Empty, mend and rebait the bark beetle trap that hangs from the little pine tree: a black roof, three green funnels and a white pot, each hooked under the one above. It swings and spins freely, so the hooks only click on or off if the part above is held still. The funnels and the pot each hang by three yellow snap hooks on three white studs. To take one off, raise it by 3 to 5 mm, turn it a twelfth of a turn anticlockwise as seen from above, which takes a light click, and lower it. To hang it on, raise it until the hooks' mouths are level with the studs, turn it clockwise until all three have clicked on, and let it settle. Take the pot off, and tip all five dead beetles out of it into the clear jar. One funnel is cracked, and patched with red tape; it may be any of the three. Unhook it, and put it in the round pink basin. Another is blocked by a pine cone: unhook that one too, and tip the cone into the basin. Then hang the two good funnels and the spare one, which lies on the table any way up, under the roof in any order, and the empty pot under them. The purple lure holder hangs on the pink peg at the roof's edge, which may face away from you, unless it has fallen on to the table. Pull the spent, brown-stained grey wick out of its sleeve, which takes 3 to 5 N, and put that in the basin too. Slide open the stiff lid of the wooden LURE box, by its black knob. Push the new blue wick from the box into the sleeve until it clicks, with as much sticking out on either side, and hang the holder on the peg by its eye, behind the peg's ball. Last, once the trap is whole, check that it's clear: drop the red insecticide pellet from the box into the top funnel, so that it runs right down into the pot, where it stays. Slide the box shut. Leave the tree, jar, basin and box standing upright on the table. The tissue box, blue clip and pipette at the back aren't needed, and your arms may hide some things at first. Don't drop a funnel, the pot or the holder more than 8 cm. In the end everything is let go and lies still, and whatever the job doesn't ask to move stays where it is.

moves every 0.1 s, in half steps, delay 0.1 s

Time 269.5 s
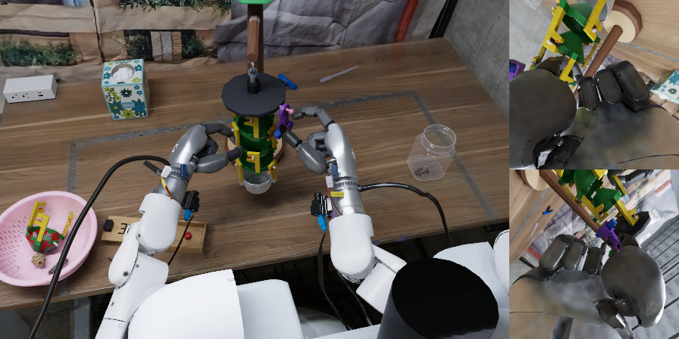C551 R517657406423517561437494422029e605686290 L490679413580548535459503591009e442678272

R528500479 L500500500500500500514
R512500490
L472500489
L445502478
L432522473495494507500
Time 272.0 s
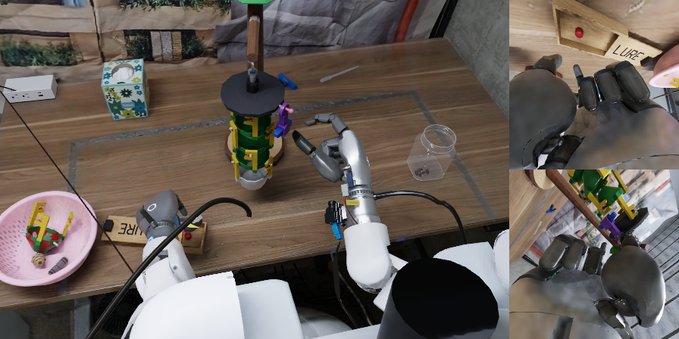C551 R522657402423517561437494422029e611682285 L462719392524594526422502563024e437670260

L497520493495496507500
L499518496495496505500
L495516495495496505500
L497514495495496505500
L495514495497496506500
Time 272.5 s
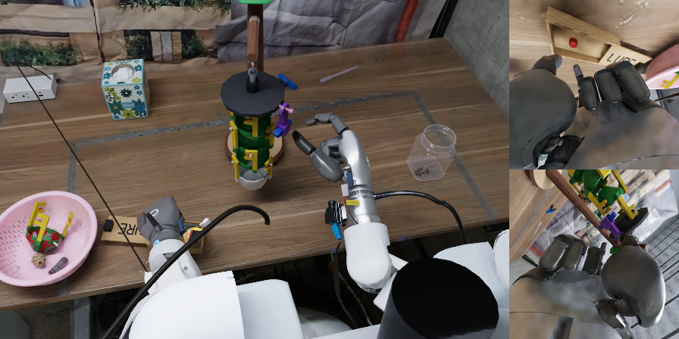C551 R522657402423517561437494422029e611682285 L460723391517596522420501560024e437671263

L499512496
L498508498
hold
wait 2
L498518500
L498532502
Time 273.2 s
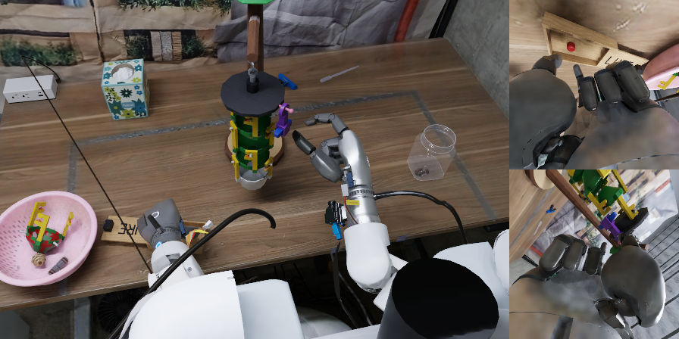C551 R522657402423517561437494422029e611682285 L460725390515596522419500559024e438672264

L496538497
L496530497
L496524497
L498518500
L498516500
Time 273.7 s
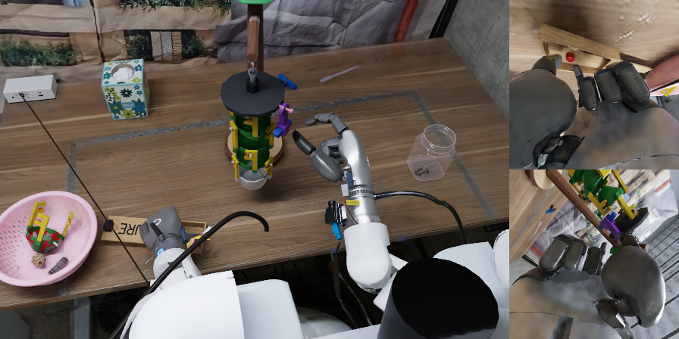C551 R522657402423517561437494422029e611682285 L459732390515596521419500559024e440673263

L498516500
L500516500
L500512500
L500510500
L502506500
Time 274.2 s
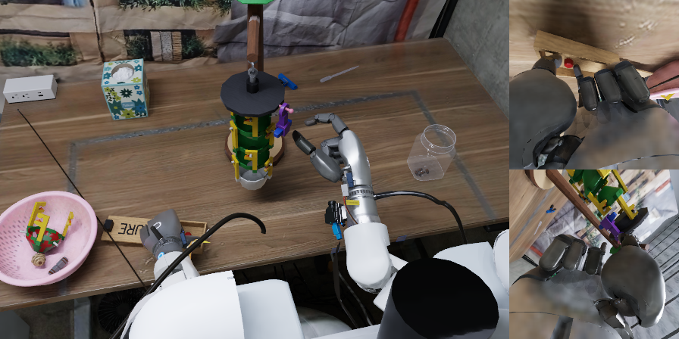C551 R522657402423517561437494422029e611682285 L459735390515597521419500558024e441674263

hold
L502500500500500500474
L500500500500500500474
L500500500500500500490
L500500502500500500490
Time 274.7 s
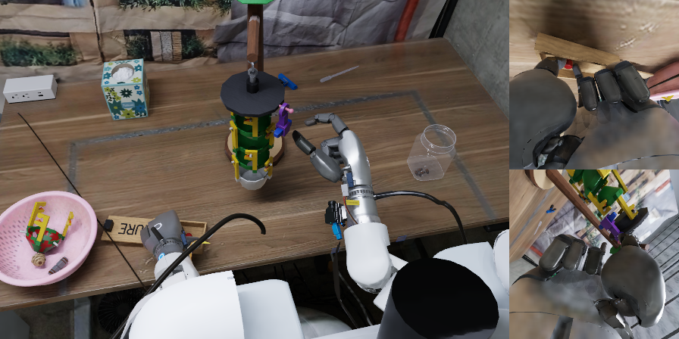C551 R522657402423517561437494422029e611682285 L459735390515597521419500558013e441674263

L500500502500500500490
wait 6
L500474498
L500448498
L503428507507504497490
L506428511514506492490
L508430512521508484490
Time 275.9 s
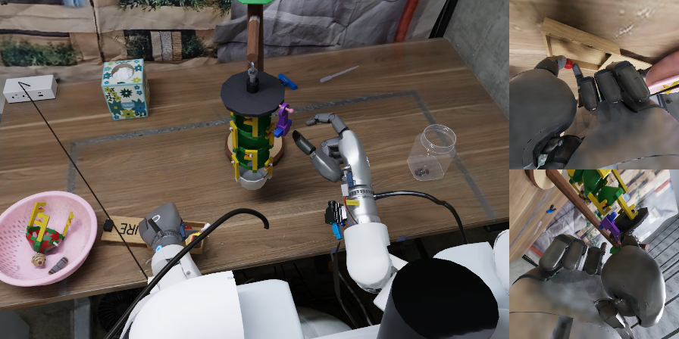C551 R522657402423517561437494422029e611682285 L460726391518596523420501560013e439672262

L510432512526510478490
L506432511529510477490
L504434511529510477490
L502438513529510477490
L502440513529510477490
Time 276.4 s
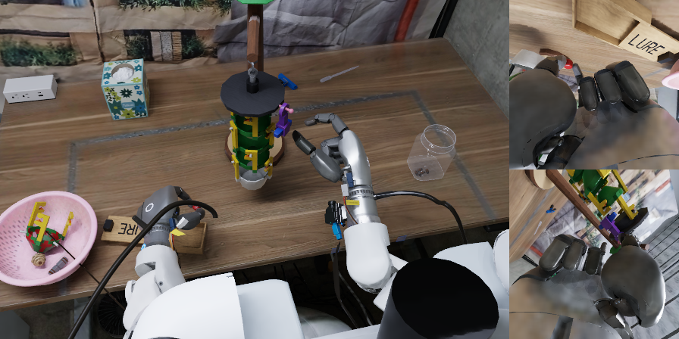C551 R522657402423517561437494422029e611682285 L466709395541582541427502569013e440667252

L504440513527510477490
L505440515526512478490
L507438518528512479490
L507438518531510477490
L509438518529510475490
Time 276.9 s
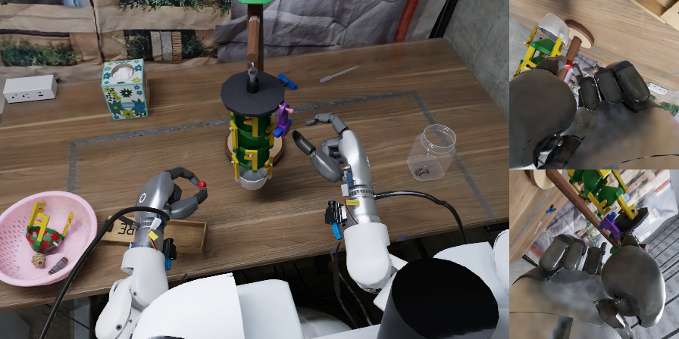C551 R522657402423517561437494422029e611682285 L470694398562559552436499577006e442667251

L512438521529512475500
L516436521529512477500
L516438521529512475500
L500500500500500500500
L500500500500500500500
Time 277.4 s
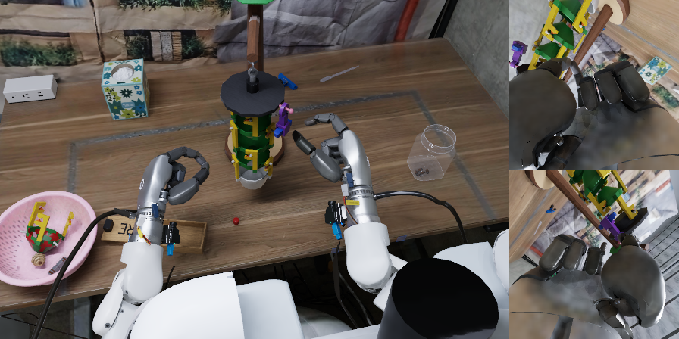C551 R522657402423517561437494422029e611682285 L474680402576533556443494582000e443672258

L503488494505502495500
L504488503505502497500
hold
hold
hold
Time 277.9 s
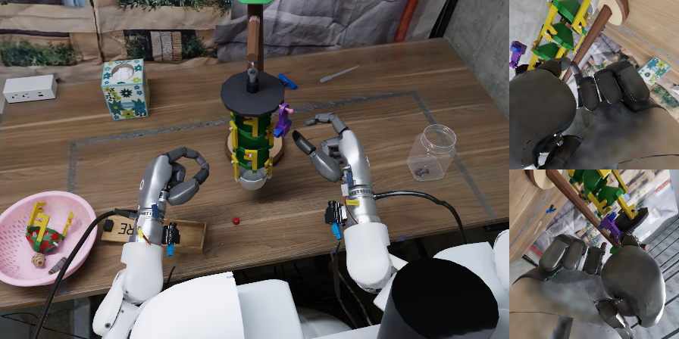C551 R522657402423517561437494422029e611682285 L474680402577532556443494582000e442672258

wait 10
L506526499496510511514
L514554501494522523507
L514570503491526529505
L516572503491526529500
L518570503491528529505
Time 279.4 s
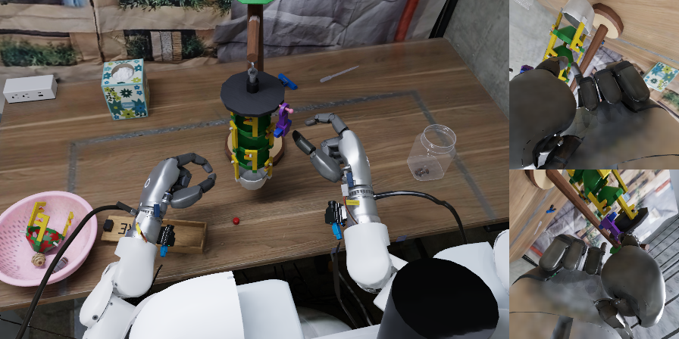C551 R522657402423517561437494422029e611682285 L477689401578546543456491590006e436671263

L518570503491528529505
L515568505491526529507
L517568505491526527505
L519568506491528527507
L519568506491528529505
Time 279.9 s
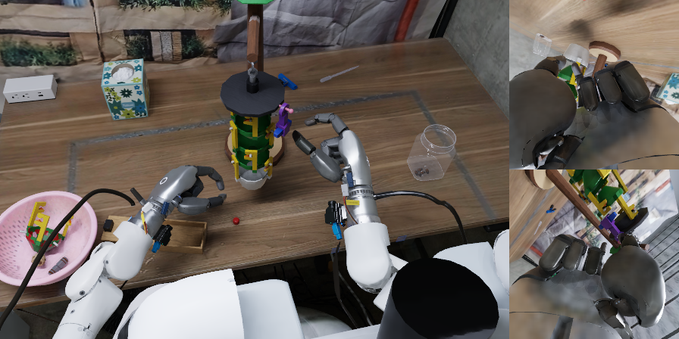C551 R522657402423517561437494422029e611682285 L482707401571567519482491598013e429669276

L509538506497516518500
L509532506497514514505
L512542502495516517505
L512544502493516517500
L507520503496510509500
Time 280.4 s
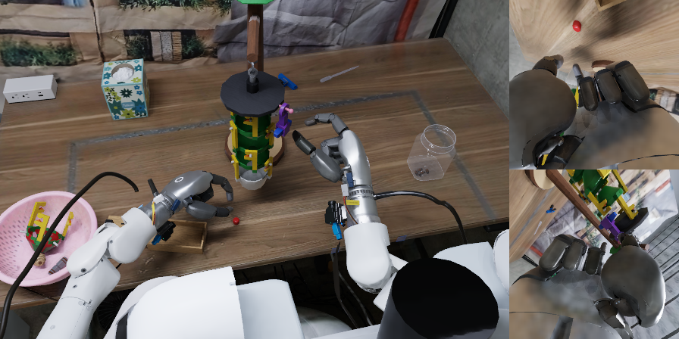C551 R522657402423517561437494422029e611682285 L485718402560579505499495600020e426669286

L506518503499508508505
L506522501499508508505
L506524499497508507500
L508520499497508507500
L506518501499506508500
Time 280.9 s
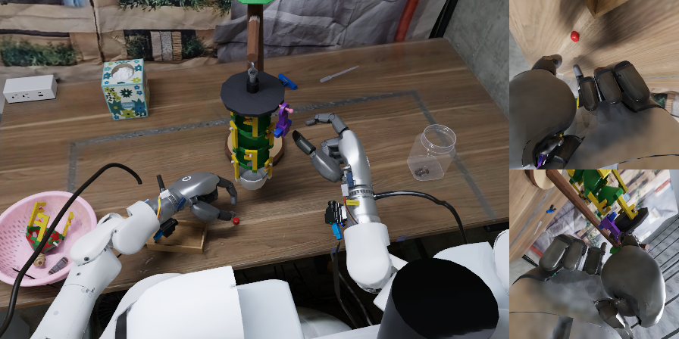C551 R522657402423517561437494422029e611682285 L486723402555584498506498600024e426669291

L506516501499506506500
L506516499497506506500
L506516499497506506500
L504510501
L502506500
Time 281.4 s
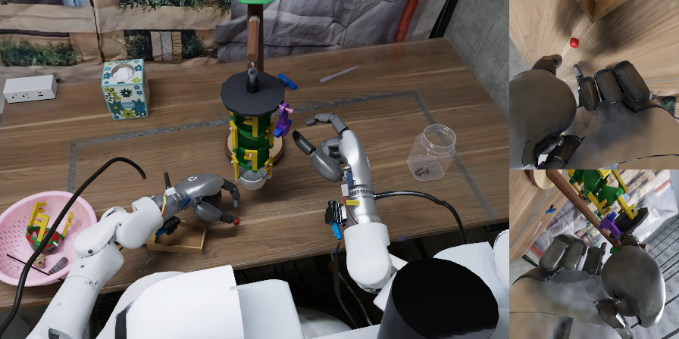C551 R522657402423517561437494422029e611682285 L487727402550586495511500599024e426669295

L502504498
L502504498
L502504498
L502504498
L501504496
L501504496
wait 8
L500516500
L500530500
L500532500
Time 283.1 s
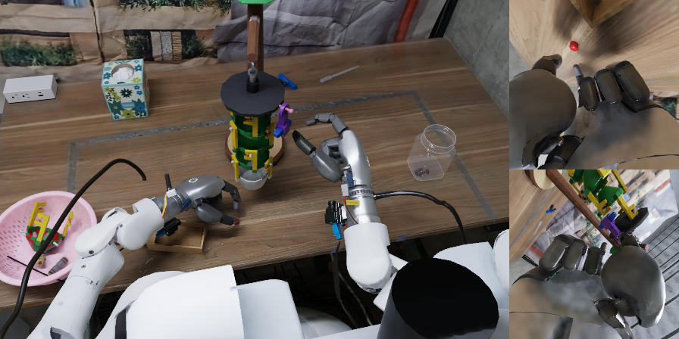C551 R522657402423517561437494422029e611682285 L487729402549587494512500599024e426669296

L499524504
L499518504
L501514504
L501512504
L501512504
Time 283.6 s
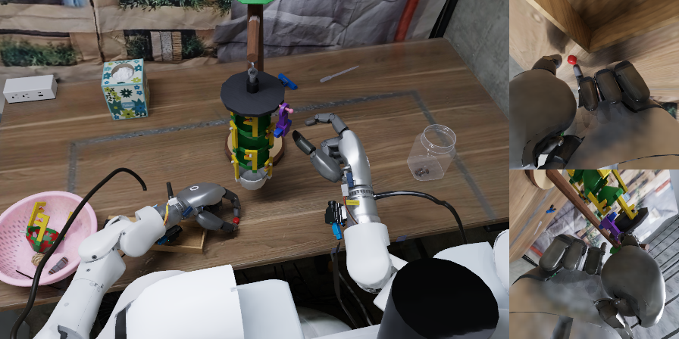C551 R522657402423517561437494422029e611682285 L487735401550587494512500599024e428671297

L499510504
L501508504
L501506504
hold
hold
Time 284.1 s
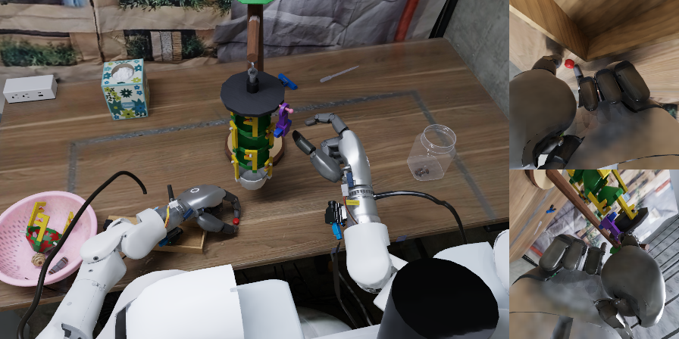C551 R522657402423517561437494422029e611682285 L487738402550586494512500599024e429672299

L500502500500500500474
L500502500500500500474
L498502502500498500489
L498502502500500500489
L498502502500500500489
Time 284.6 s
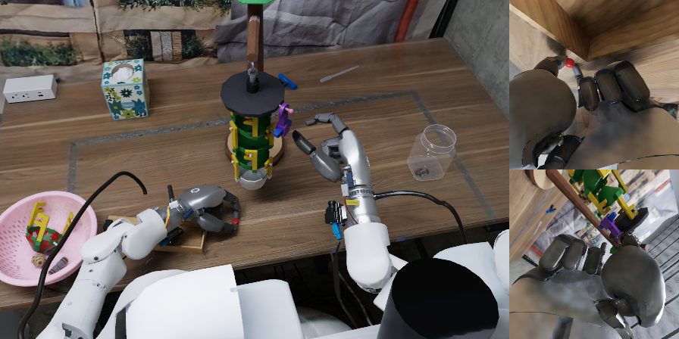C551 R522657402423517561437494422029e611682285 L488738402550586495512499599013e429672299

hold
hold
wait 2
L498482500
L498462500
L500444500
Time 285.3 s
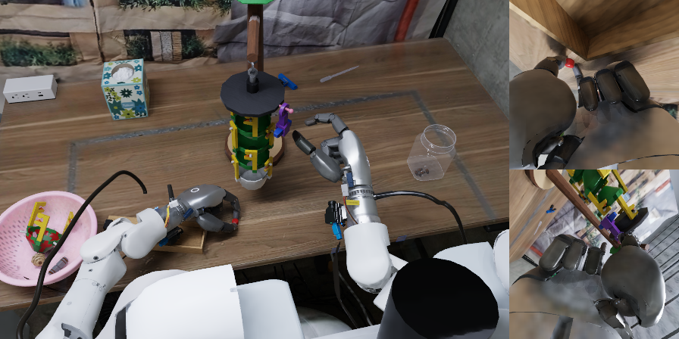C551 R522657402423517561437494422029e611682285 L487736402550586494512500599013e429672298

L500440502
L500462500
L502482500
L502494500
L502494500
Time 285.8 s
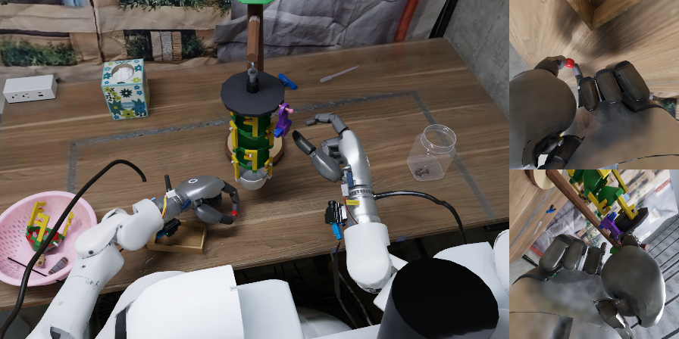C551 R522657402423517561437494422029e611682285 L487729402550587494512500599013e426669295

L502494500
L502494500
L502492500
L502492502
L500494502
L500496502
L500494502
L500494502
L500494502
L495464505505492487490
L491432506509484471490
L485420503512482466490
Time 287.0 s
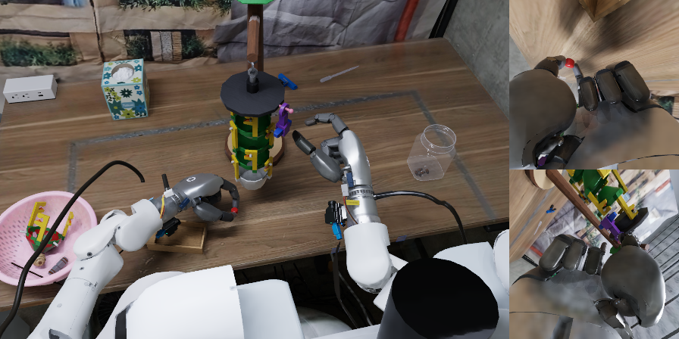C551 R522657402423517561437494422029e611682285 L487724403556583498508497600013e426669294

L486426499512482468490
L488426500512482468490
L490424500512482466490
L490424500512482466490
L488424500512482466490
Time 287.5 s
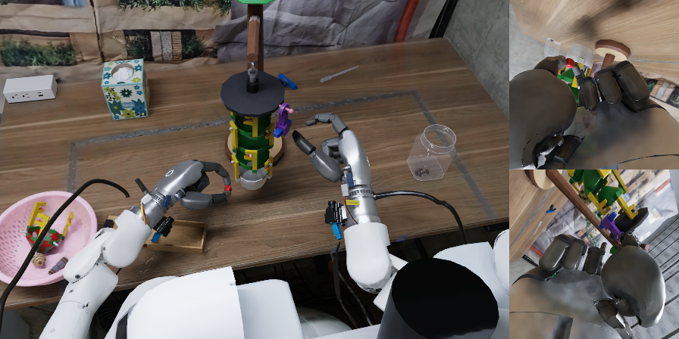C551 R522657402423517561437494422029e611682285 L484704404576562517489486598013e427670285

L490422500512482466490
L489422502512482466490
L489422502512482466490
L489420502513482464490
L491420502513482464490
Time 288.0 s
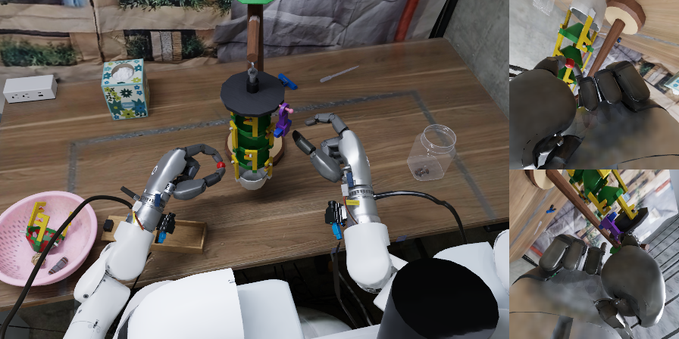C551 R522657402423517561437494422029e611682285 L481685405587535536469482593013e433673278

L491420502512482466490
L489420502512482466490
L489418502513482464490
L494450501508490477490
L500480498503496493490
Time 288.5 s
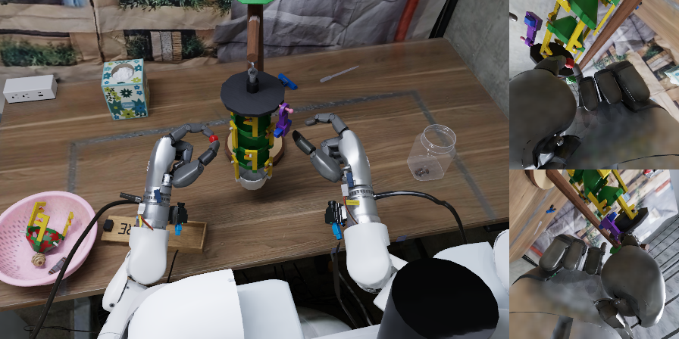C551 R522657402423517561437494422029e611682285 L478666406586505551450485586013e441678273

hold
hold
hold
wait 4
L519500516502498502490
L537500529503496505490
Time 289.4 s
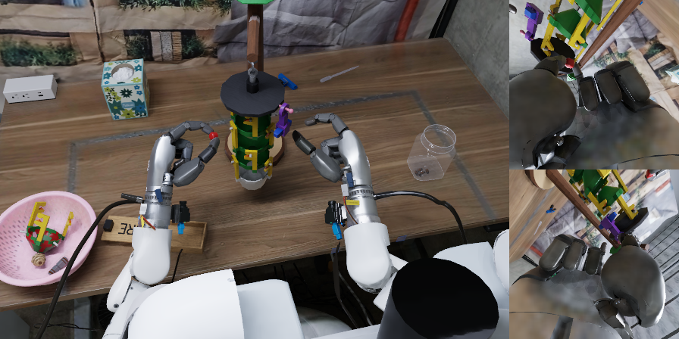C551 R522657402423517561437494422029e611682285 L478665407585503552449484585013e443679273

L530496522
L529494520504498501490
L530498522
L532498522502498500490
L518498513
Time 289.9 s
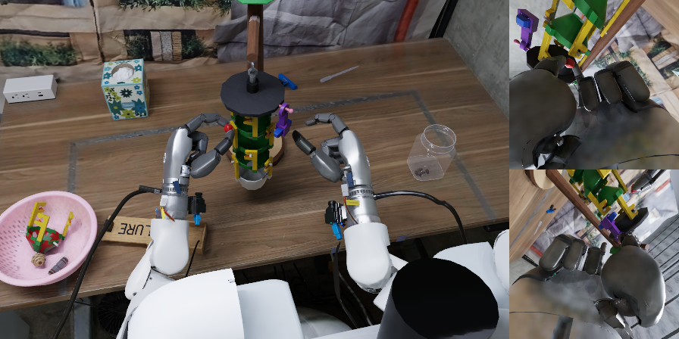C551 R522657402423517561437494422029e611682285 L486665412584504555447481583013e447682277

L514498511
L516500511
L519500510
L517502509
L517502509
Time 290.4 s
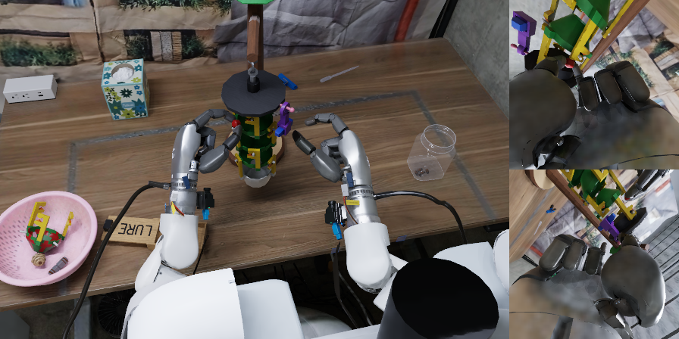C551 R522657402423517561437494422029e611682285 L489664414583504555446481582013e449683279

L514502511
L513502508
L509502506
L507502503500500500514
L504502503500500500510
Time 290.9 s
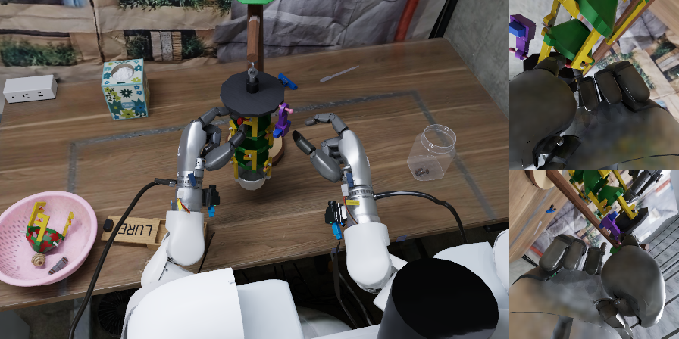C551 R522657402423517561437494422029e611682285 L492664416583504555446481582013e451684281

L502502502500500500508
hold
hold
hold
hold
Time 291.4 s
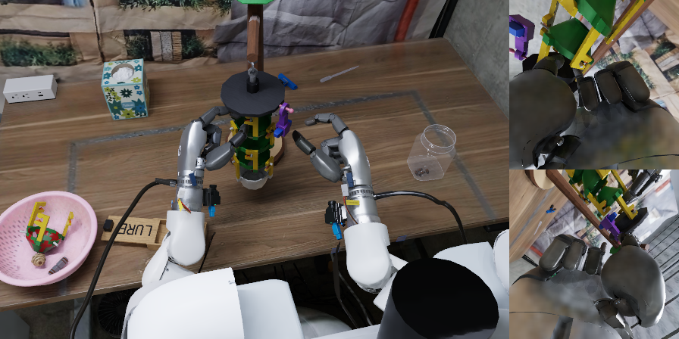C551 R522657402423517561437494422029e611682285 L492665416583504556446480582018e451684281

hold
hold
hold
hold
hold
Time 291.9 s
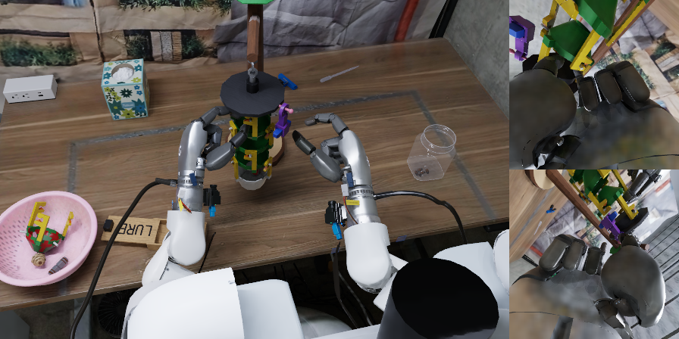C551 R522657402423517561437494422029e611682285 L492665416583504555446480582018e451684281

hold
hold
hold
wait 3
R482520487498494491510 L482498487
R465538471495488483510 L462498473
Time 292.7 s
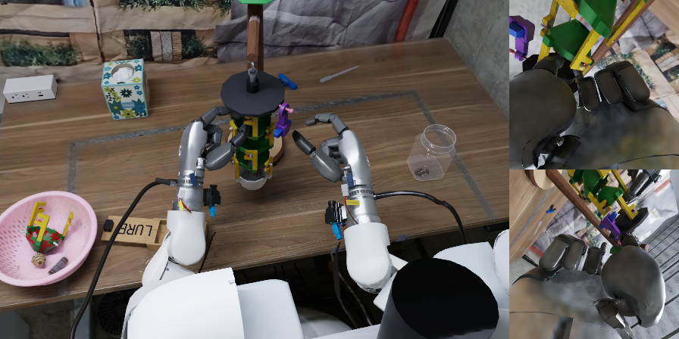C551 R521658402422518561438495422032e611682285 L492665416583504555446480582018e450684281

R463538471493488482506 L458500474
R461538468493488482510 L455504471
R458540466493486480509 L447502466
R468532476496490487505 L458502474
R467532480496490487508 L461512479496502509500
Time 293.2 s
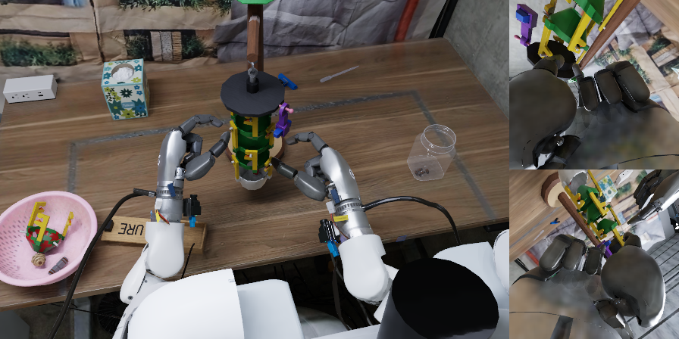C551 R512667395421533551446500416046e614682287 L482664409583504555446480582018e445680275

R459544480495488481508 L457520480493504517500
R468534484494490487505 L462516487495500515500
R468536488494490487508 L467522490494500519500
R459546488495486481508 L467530490491504527500
R461542489495488483500 L465526493491504525500
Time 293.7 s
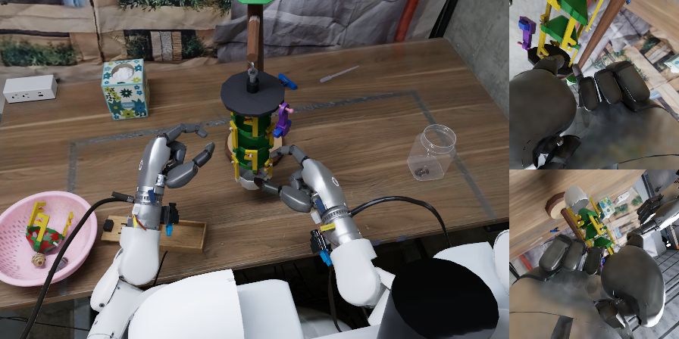C551 R504677391422545542454503411058e614683291 L474669406583517553451477584018e438675272

R461542493495488483508 L465524493492502523505
R454548494493486480507 L467528492491502525505
R456550496495488481500 L467528494491502527500
R456548498495488483507 L465530493491504527500
R452554497493486480507 L463530493491504529500
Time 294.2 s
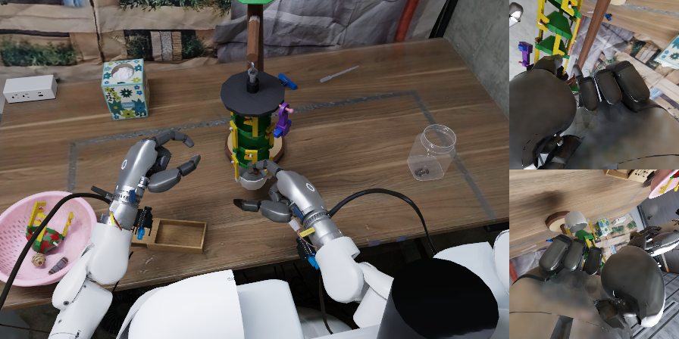C551 R494689389426560531464505407067e611686300 L467675404579538548459474587022e430668270

R457548500495488481500 L465528493493502527500
R455546502495488481506 L465526493493504527505
R451550501495486481506 L463532491491504529505
R459540501497488485500 L467526494491502525500
R461542501497488483506 L467526494491502525500
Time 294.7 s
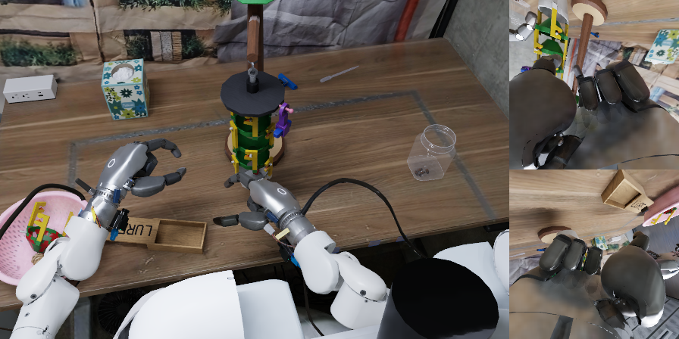C551 R484702388435573520476505403077e604688311 L459682402569559542469471591026e423660270

R457550502495486481505 L463530491491504529500
R461542503495488483500 L467524494491504525500
R460542505497490483506 L467524494491502525505
R455548502495488481506 L465530491491504529505
R462544499495488483500 L469524494493504525500
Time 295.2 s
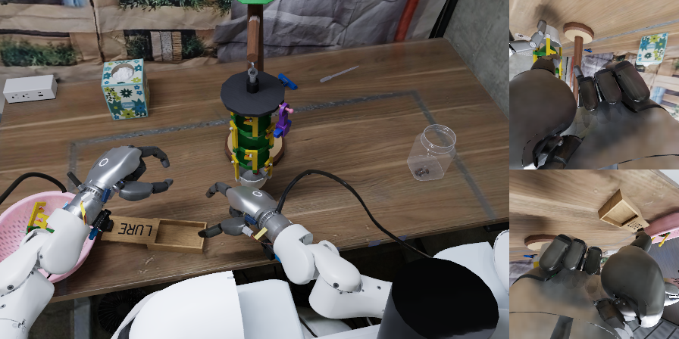C551 R474714388445583510487503401085e597689322 L452689401555576535478472594029e418653270

R461542503497488483506 L467524494493504525500
R457548504495488481506 L465528491491504529500
R461542503497490483500 L469524494491502525500
R481520505499494492500 L467526494491502527505
R493506503 L461534491489506535505
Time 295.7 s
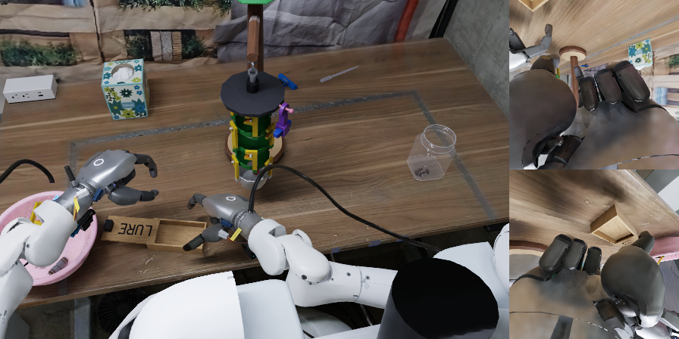C551 R465724388457590502497500400091e588688332 L444696399537588528487475596031e414647271

L455536490489506539505
Re496502489 L455534492489506539500
Re496504489 L457536490487506536500
L459536490487506536500e497494507
L457536492489506539505e499502506
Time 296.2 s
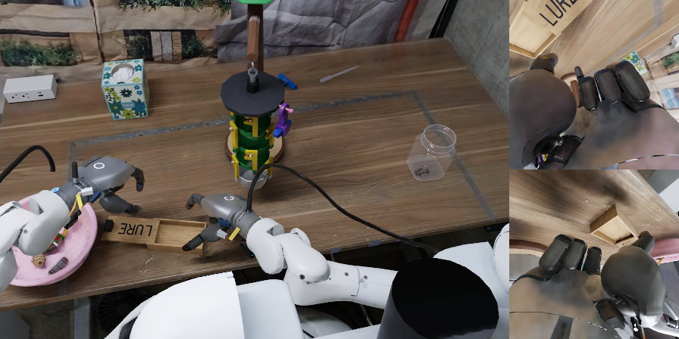C551 R465725388457590501497500400091e587688331 L433707396507598517499483599035e411641274

L460530497491504537505
L477512502496502522500
L482514497495504517500
L477522494492504521500e501510506
L477524494492504523500e503516507
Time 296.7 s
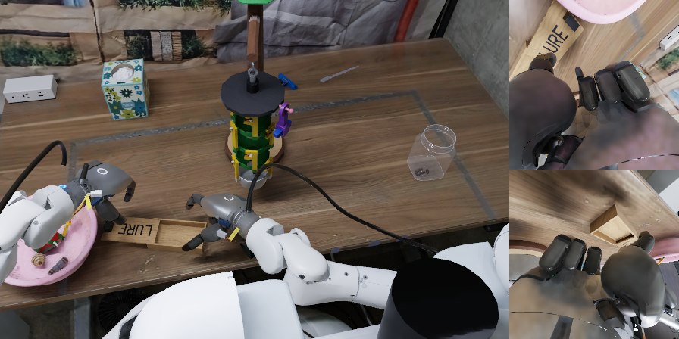C551 R465725388457590501497500400091e587688331 L424714395483598510506491599039e411640275

L492508501498502512500
L493504503498502510505
L488510500496502511505
L490510498496502511500e503514505
L492508499496502509500e506518501
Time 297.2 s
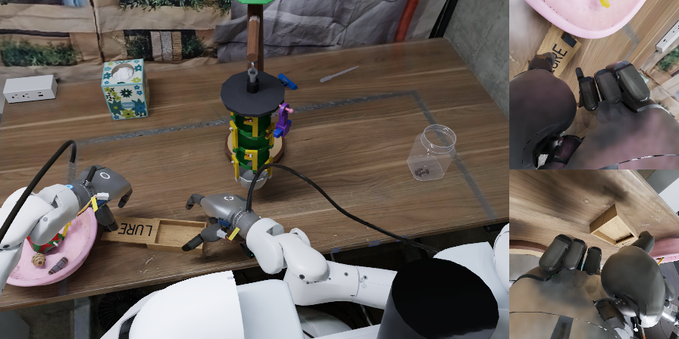C551 R465725388457590501497500400091e587688331 L420717394470595506509497600043e411641276

L496506501499502508500
L491506502498502510500
L492508499498502510500
L496506499499502506500
L500502498
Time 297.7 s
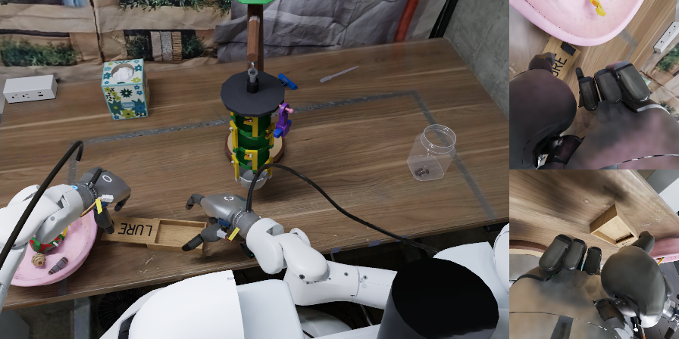C551 R465725388457590501497500400091e587688331 L417720393463593504510499599043e411643277

Le504510499
Le504510499
L500496502
L497494504
L497496504
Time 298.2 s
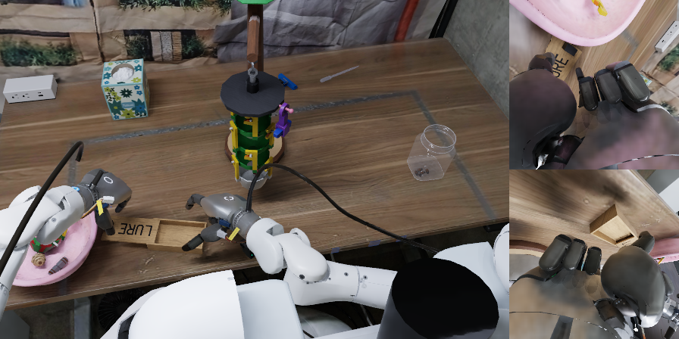C551 R465725388457590501497500400091e587688331 L418720393463593504511500599043e412645277

hold
hold
hold
hold
R502516502 L490520500498498502500
R501532506 L481536503
